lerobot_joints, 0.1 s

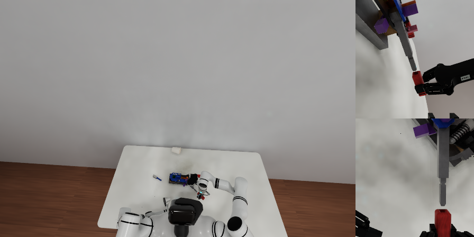R joints 52 94 -144 -91 61 83 26, 242 -150 72, -6 -7 -100, 73 -68 0, 22. L joints -9 -111 172 58 159 -46 107, 169 -81 105, 26 -94 -21, -19 -26 95, 30. Camera -51 22 1338, 66 3 -75, 4 -100 0
{"right_j1.pos": 52.5, "right_j2.pos": 94.5, "right_j3.pos": -143.9, "right_j4.pos": -91.3, "right_j5.pos": 61.2, "right_j6.pos": 83.0, "right_j7.pos": 26.2, "right_grip.pos": 35, "left_j1.pos": -8.7, "left_j2.pos": -111.1, "left_j3.pos": 171.6, "left_j4.pos": 57.6, "left_j5.pos": 158.6, "left_j6.pos": -45.8, "left_j7.pos": 107.1, "left_grip.pos": 48}

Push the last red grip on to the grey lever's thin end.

{"right_j1.pos": 53.2, "right_j2.pos": 95.1, "right_j3.pos": -143.5, "right_j4.pos": -89.7, "right_j5.pos": 61.6, "right_j6.pos": 82.6, "right_j7.pos": 25.0, "right_grip.pos": 0, "left_j1.pos": -8.7, "left_j2.pos": -111.1, "left_j3.pos": 171.6, "left_j4.pos": 57.6, "left_j5.pos": 158.6, "left_j6.pos": -45.8, "left_j7.pos": 107.1, "left_grip.pos": 49}
